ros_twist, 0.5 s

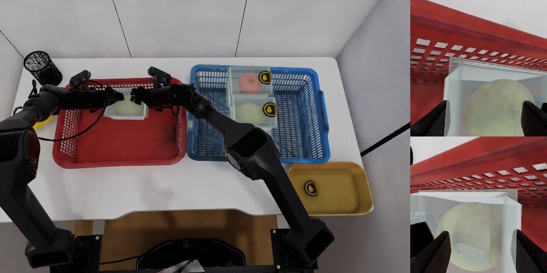R 457 148 73, 32 65 -68, 3 -73 -68, 52. L 459 238 78, 43 -50 -75, 2 -83 56, 59. Camera -21 -21 902, 39 -4 -92, -3 -100 3

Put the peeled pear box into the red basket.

right_twist: {linear: {x: -0.003, y: -0.021, z: 0.012}, angular: {x: 0.00, y: 0.00, z: 0.00}}
right_gripper: {position: 0.066}
left_twist: {linear: {x: 0.000, y: 0.023, z: 0.010}, angular: {x: 0.00, y: 0.00, z: -0.01}}
left_gripper: {position: 0.078}
